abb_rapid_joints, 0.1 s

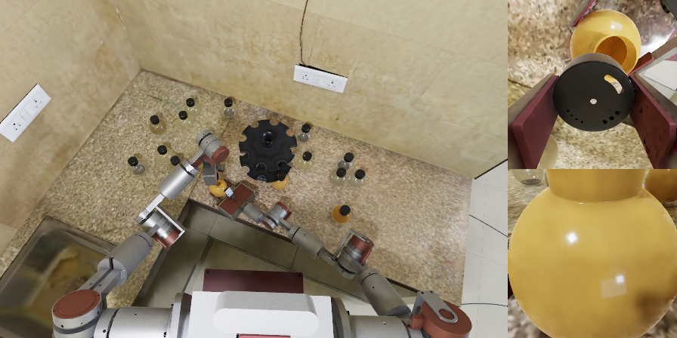R joints 138 -99 -157 -44 42 6 -1, 552 175 36, 61 74 -30, 77 -64 -1, 82. L joints -133 -98 132 -74 -24 111 39, 569 195 130, -1 0 -100, -100 -9 1, 41. Camera 39 29 1300, 44 0 -90, 3 -100 2
T_ROB_R: MoveAbsJ [137.6,-99.4,-157.2,-44.3,42.0,5.8,-0.9], vmax, fine, tool0;
T_ROB_R: g_MoveTo 82.0;
T_ROB_L: MoveAbsJ [-132.7,-97.9,131.5,-74.4,-24.0,111.3,38.9], vmax, fine, tool0;
T_ROB_L: g_MoveTo 41.2;

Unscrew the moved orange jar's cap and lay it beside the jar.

T_ROB_R: g_MoveTo 77.8;
T_ROB_L: MoveAbsJ [-136.6,-95.8,130.9,-71.6,-26.8,110.7,41.0], vmax, fine, tool0;
T_ROB_L: g_MoveTo 35.2;
